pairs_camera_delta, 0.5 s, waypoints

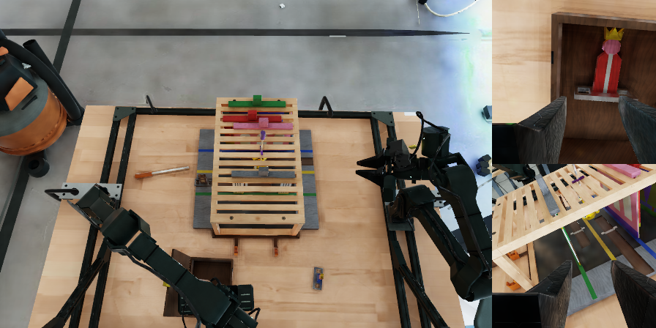R 310 11 909, -91 -2 42, 32 -69 65, 30. L -76 356 909, -2 29 96, -100 4 -3, 39. Camera 1047, 0 -41 -91

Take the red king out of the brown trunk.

R: position x=+0 y=+0 z=+0 rotation rx=+0.2 ry=+0.1 rz=-0.2 | L: position x=-13 y=+13 z=+3 rotation rx=-2.5 ry=-5.1 rz=+6.4 grip=+1
